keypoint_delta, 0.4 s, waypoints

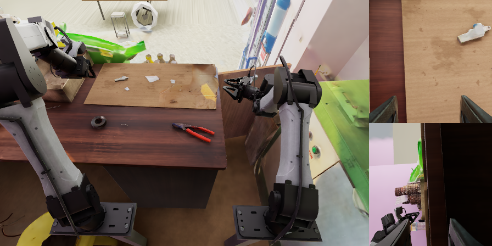R 187 543 649, -85 1 52, -1 100 -4, 36. L -392 445 590, 12 86 50, 99 -10 -7, 57. Camera 543, -1 79 62, 100 1 0

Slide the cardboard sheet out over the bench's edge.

R500498502500504500500495500 L486514558501497499516505492
